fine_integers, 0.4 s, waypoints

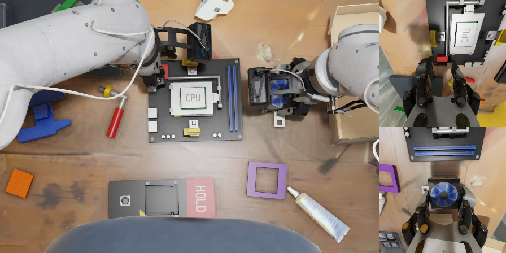R 434 -172 41, -3 37 -93, 100 9 0, 70. L 466 67 58, 2 -23 -97, -100 -9 0, 40. Camera 197 -6 1036, 16 1 -99, 6 -100 0
43443,-17185,4149,-19128,-20967,-3761,6997,46597,6682,5811,21968,-20033,2580,4026

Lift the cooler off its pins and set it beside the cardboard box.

43675,-16951,3523,-19092,-20959,-3832,8406,46714,6735,5767,22017,-20029,2572,4158
